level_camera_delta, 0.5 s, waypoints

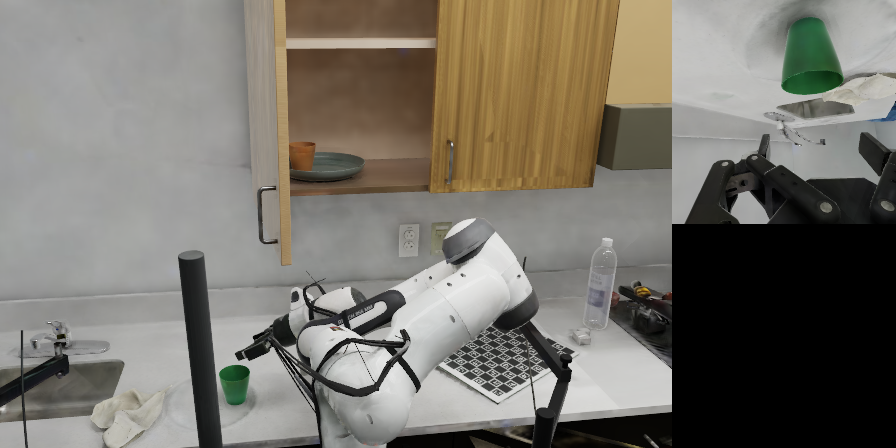R -223 756 1302, -81 52 28, -34 -3 -94, 88. Camera 907, 0 32 95, 100 0 0

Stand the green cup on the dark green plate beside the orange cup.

R484550498504495498500
